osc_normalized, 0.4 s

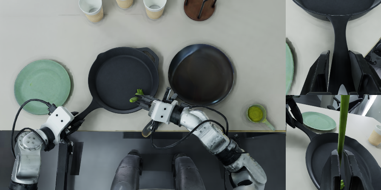R 293 46 119, 40 90 -18, 90 -34 28, 6. L 248 219 65, 50 -52 -70, -72 -69 0, 25. Camera 149 8 865, 20 3 -98, 0 -100 -3

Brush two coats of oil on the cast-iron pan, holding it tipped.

[0.012, 0.309, 0.033, 0.098, 0.043, -0.051, 1.00, 0.000, 0.000, 0.000, 0.000, 0.000, 0.000, 1.00]
